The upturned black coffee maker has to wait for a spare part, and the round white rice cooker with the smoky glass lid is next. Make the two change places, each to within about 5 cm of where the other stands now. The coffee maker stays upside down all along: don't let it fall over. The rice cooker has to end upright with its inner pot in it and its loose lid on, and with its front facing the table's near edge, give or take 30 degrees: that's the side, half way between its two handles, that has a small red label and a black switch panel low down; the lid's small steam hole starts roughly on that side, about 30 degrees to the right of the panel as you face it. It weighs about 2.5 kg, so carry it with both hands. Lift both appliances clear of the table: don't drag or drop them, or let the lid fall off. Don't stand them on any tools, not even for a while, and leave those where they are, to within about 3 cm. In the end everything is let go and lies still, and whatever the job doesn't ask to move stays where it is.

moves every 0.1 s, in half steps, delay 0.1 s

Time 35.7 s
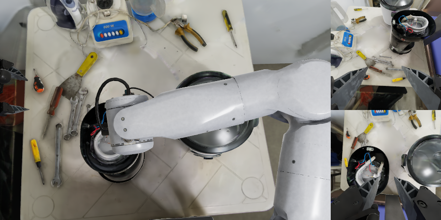C573 R482708304496598521599501515033e562638302 L408714326546588507516500401082e395625252

hold
hold
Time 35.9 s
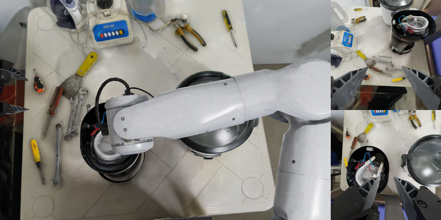C573 R482708303496598521599500515033e562638302 L408714326546588507516500401082e395625252

hold
hold
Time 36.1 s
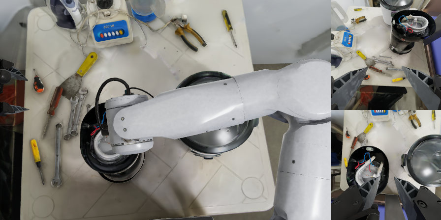C573 R482708303496598521599500515033e562638302 L408714326546588507516500401082e395625252

hold
hold
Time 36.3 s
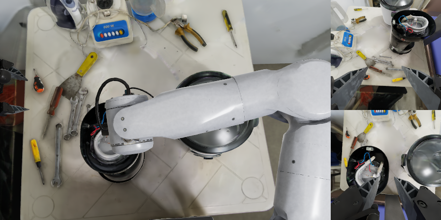C573 R482708303497598521599500515033e562638302 L408714326546588507516500401082e395625252

hold
hold
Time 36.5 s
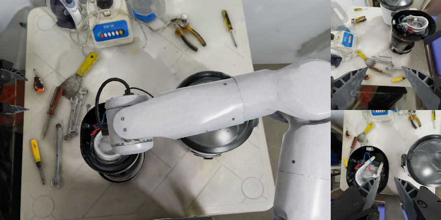C573 R482708303497598521599500515033e562638302 L408714326546588507516500401082e395625252

done
